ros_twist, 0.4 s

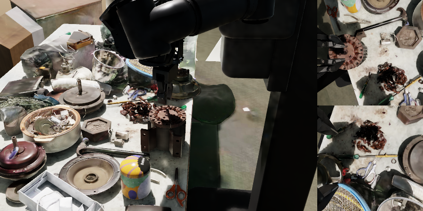R 293 -202 130, 4 1 -100, 32 -95 0, 107. L 220 86 176, 1 -2 -100, -34 -94 2, 29. Camera 150 1083 741, 8 -86 -51, -100 -9 0

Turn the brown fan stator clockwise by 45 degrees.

right_twist: {linear: {x: 0.000, y: 0.000, z: 0.000}, angular: {x: 0.00, y: 0.00, z: 0.00}}
right_gripper: {position: 0.107}
left_twist: {linear: {x: -0.011, y: 0.005, z: -0.001}, angular: {x: 0.02, y: 0.02, z: -0.01}}
left_gripper: {position: 0.029}
